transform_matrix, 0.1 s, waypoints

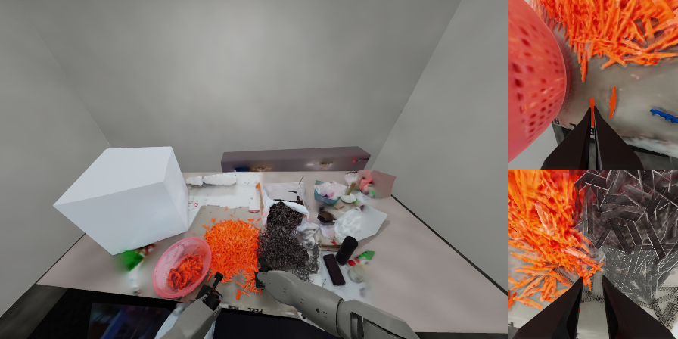R 469 23 20, 23 2 -97, 12 -99 1, 30. L 420 341 23, 44 38 -81, -28 -80 -53, 4. Base. Camera 151 61 1015, 83 1 -56, -1 -100 -2
right matrix: 0.965 0.122 0.234 0.469 0.119 -0.993 0.023 0.023 0.235 0.006 -0.972 0.020; gripper: 0.030
left matrix: 0.855 -0.281 0.436 0.420 -0.459 -0.802 0.382 0.341 0.242 -0.527 -0.815 0.023; gripper: 0.004
base: 0.000 0.000 0.000

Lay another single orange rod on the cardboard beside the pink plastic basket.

right matrix: 0.967 0.119 0.226 0.470 0.116 -0.993 0.028 0.023 0.228 0.000 -0.974 0.017
left matrix: 0.860 -0.287 0.422 0.423 -0.453 -0.809 0.375 0.341 0.233 -0.514 -0.826 0.021; gripper: 0.000
base: 0.000 0.000 0.001
